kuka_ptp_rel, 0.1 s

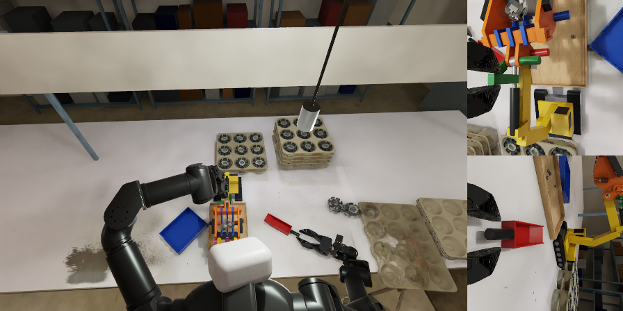R joints 4 -44 6 -55 -39 -33 72, 387 -364 30, 55 79 -25, 82 -57 0, 38. L joints -126 28 -110 -101 -113 -53 37, 504 24 314, 22 -27 -94, 97 -3 23, 16. Camera -57 16 1258, 64 -3 -77, -5 -100 0

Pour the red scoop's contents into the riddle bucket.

R: GRIP(38.1)
L: PTP_REL {A1 0.01, A2 0.03, A3 -0.13, A4 0.25, A5 -0.26, A6 0.31, A7 0.25}
L: GRIP(0.0)
